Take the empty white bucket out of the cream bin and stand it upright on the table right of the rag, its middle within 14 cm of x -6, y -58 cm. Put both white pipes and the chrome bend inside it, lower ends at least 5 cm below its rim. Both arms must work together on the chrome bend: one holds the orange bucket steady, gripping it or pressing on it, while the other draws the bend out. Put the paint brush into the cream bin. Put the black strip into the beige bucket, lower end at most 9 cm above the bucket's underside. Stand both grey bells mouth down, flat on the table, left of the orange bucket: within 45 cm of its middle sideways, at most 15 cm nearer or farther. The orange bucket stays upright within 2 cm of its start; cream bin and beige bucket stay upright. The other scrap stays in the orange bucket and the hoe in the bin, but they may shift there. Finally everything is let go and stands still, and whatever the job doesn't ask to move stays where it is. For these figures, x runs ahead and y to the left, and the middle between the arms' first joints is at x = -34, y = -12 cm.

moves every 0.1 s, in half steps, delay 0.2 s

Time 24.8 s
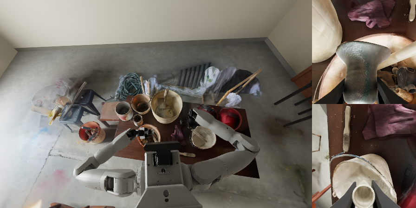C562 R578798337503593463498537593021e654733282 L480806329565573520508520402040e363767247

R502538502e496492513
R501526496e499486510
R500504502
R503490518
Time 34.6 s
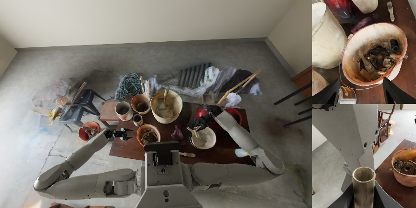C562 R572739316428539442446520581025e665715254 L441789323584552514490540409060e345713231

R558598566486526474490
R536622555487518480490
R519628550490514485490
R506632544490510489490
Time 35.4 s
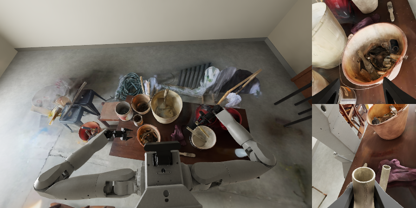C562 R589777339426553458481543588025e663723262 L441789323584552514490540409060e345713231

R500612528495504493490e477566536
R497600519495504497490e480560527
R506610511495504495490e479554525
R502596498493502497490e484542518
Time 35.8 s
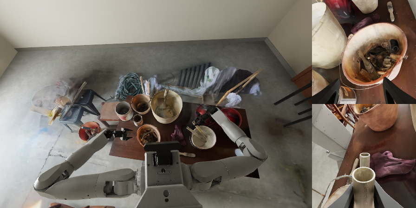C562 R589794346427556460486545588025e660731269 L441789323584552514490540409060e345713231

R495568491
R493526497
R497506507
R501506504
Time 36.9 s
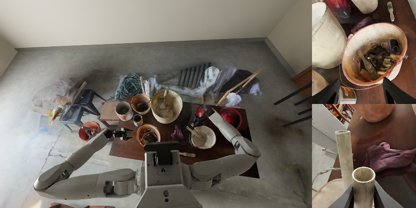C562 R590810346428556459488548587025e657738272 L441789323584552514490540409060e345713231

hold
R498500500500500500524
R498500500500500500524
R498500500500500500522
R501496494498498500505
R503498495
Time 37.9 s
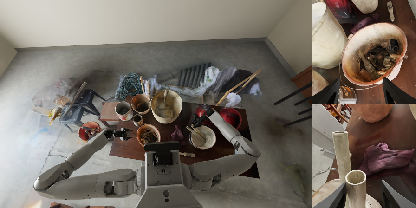C562 R589810347427556460489547587047e657738273 L441789323584552514490540409060e345713231

R512454529508490501500
R484446529516482502500
R428444517525470504500
R386450506529462504500
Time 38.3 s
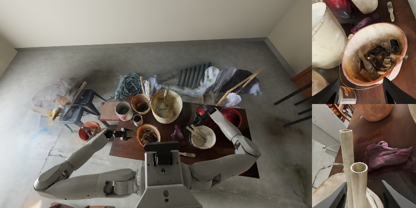C562 R593805350429557458485545588047e656737274 L441789323584552514490540409060e345713231

R361452500529456506494
R359450500531456506494
R361454502533456505494
R365456499533456505500
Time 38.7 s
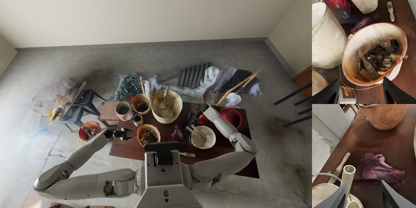C562 R573796350440564453462529588044e653738281 L441789323584552514490540409060e345713231

R362468494531454506500
R361480486531454506500
R361496478531454508495
R364508471531454506495
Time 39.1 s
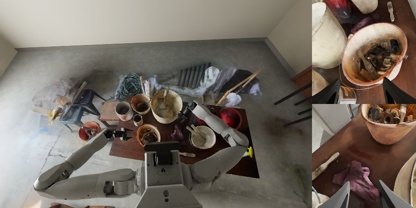C562 R548789350453574452436509576040e644743294 L441789323584552514490540409060e345713231

R371526462529456504500
R370536456529456506500e429524565
R376548451529456506500e427526557
R384554450529458504500
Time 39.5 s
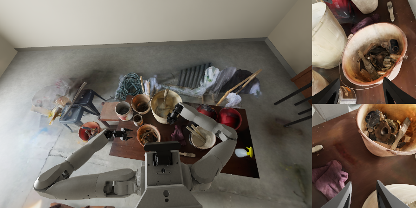C562 R523793345465583457416492554035e632749307 L441789323584552514490540409060e345713231

R386558450527460506500
R389564443525460504500
R394572439523462503500
R394568439521462505500
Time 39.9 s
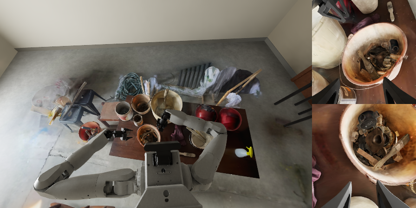C562 R501804337474591468405482526035e617755317 L441789323584552514490540409060e345713231

R403556447519466505500
R414552454519470503500
R437538467512480502500
R454526474508486503500
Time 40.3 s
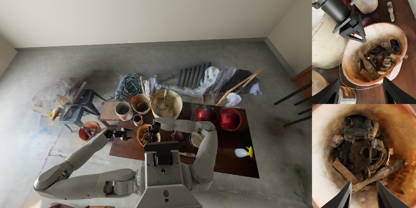C562 R483817327479595477402478499035e602763322 L441789323584552514490540409060e345713231

R480514487502492502500
R496506499e493512495
Re499510494
R502504498
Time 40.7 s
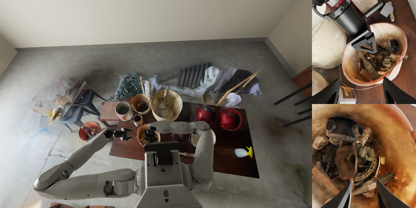C562 R475822323480596481403477488035e594766323 L441789323584552514490540409060e345713231

R501504496
R502504498
hold
hold
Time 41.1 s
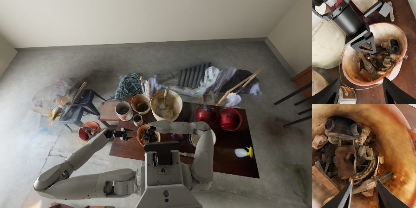C562 R475822323479596480403477489035e594767322 L441789323584552514490540409060e345713231

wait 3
R507518493507496503500
R516536486513492506500
R515550480509494505500
R509552480502496502500
R499548492e498536472
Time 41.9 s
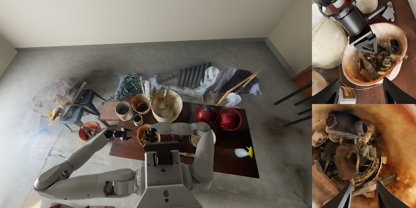C562 R476827323477596485404475484035e596769320 L441789323584552514490540409060e345713231

R491544495e492538473
R488542490
R492538485
R493518493500500502466
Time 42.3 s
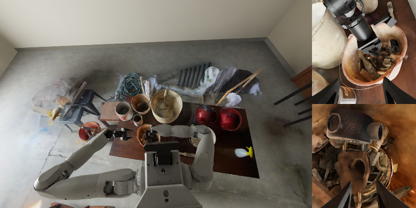C562 R477836322477596486405475484035e597774316 L441789323584552514490540409060e345713231

R494504499500500502466
R496498501500500500480
R496496501
R496498501
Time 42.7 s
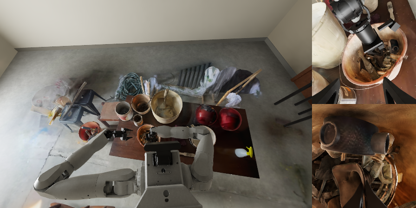C562 R477840320477596486405475483003e596776314 L441789323584552514490540409060e345713231

R494498501
R510484501
R524472501
R532458499e537490489
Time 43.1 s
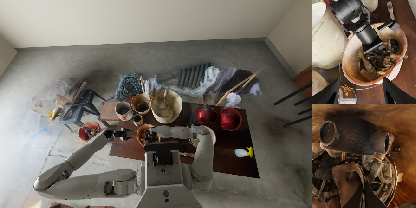C562 R477840320478596486405475483003e597776314 L441789323584552514490540409060e345713231

R535450503e539486490
R514426502501502508498
R495404497502502514498
R467394499505504532498
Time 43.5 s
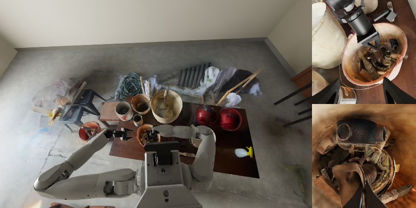C562 R481831321476596486405474483003e601774314 L441789323584552514490540409060e345713231

R447390514509508547498
R445400508507510551498
R449408499505512548498
R452418493502510544498e511530466
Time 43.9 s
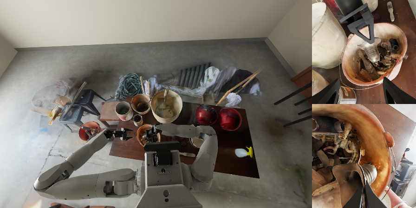C562 R472809322452587491414451485003e606771313 L441789323584552514490540409060e345713231

R457426494502508540498e504532469
R469450494502506528498
R479470493501502518498
R490484497501502508498
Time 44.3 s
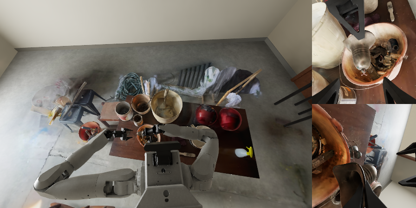C562 R463792322427568497432427488003e608775308 L441789323584552514490540409060e345713231

R498494500
hold
hold
hold
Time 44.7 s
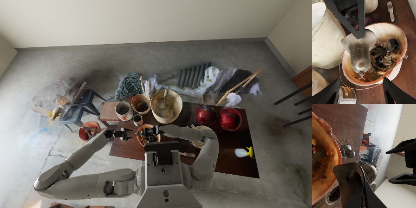C562 R461790322424565498436424488003e608776307 L441789323584552514490540409060e345713231

hold
L521512505500490502500
L543522506501482506500
L557528504501486504500
L561530501498492500500
L551528505
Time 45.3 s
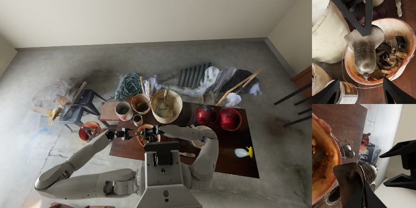C562 R461790321424564498436424488003e608776307 L445792325581555521496542409060e345715232

L541524506
L525514504500500498460
L510506501500500500460
L502504498500500500460
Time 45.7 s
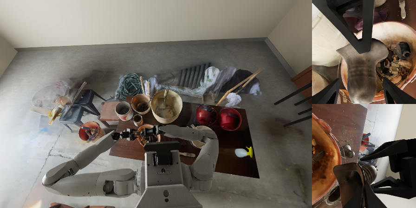C562 R461790321424564498436424488003e608776307 L454796325580555523498541409053e346723235

L498504500500498500463
L498504500500498500463
L498502500500500500463
R500500500500500500528
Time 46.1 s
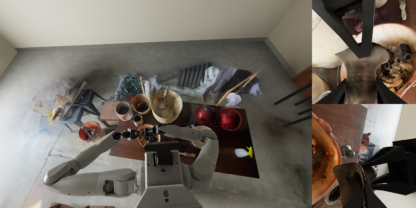C562 R461790322424565498436424488003e608776307 L455796326581554523498541409038e346725236

R500500500500500500528
R500500500500500500522
R500500500500500500505
hold
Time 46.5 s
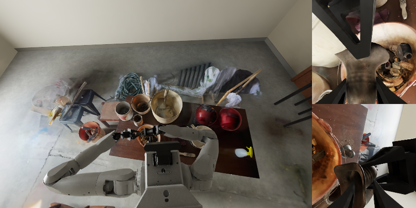C562 R461790322424565498436424488027e608776307 L455797326580555523498541409038e346725236

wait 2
R520484501
R538468500
R545464506500500500505
R544474510502500498505
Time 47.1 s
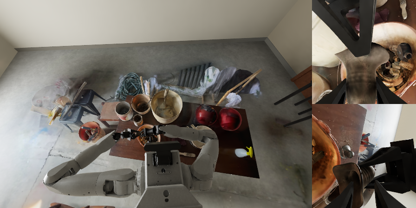C562 R462787321423564498437423489030e609775307 L455797326580555523498541409038e346725236

R523486507
R510494503
hold
hold
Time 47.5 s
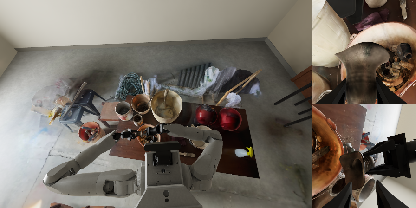C562 R469783322423564499436424489034e616772305 L455797326580555523498541409038e346725236

hold
R503510506495508495500 L475496512501500508490
R508520511490518489500 L449490526504502516490
R511534519483532482500 L413494539509504533490
R511542521481538479500 L390496552515504546490
R511548521478540475500 L406520534513504551490
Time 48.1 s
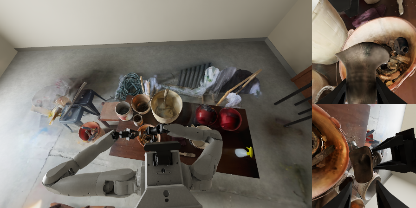C562 R471785324427568502431427498034e615772306 L449797327577560521493541409038e346723235

R511550519478540475500 L431542512513506551490
R509548521478542477500 L458564490511506549490
R511548523478542477500 L482574474509508545490
R511550521478542475500 L492578471508508541490
